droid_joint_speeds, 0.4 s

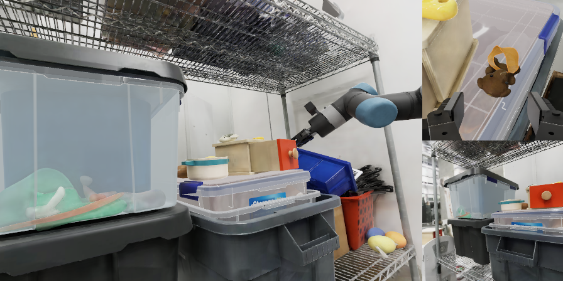R joints -221 -52 68 -134 -35 -56, 821 -261 330, 74 44 -51, 51 -86 -1, 52. Camera 276 345 287, 88 -47 12, -46 -88 -8

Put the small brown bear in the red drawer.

[0.00, 0.00, 0.01, -0.03, -0.01, 0.01, 0.39]
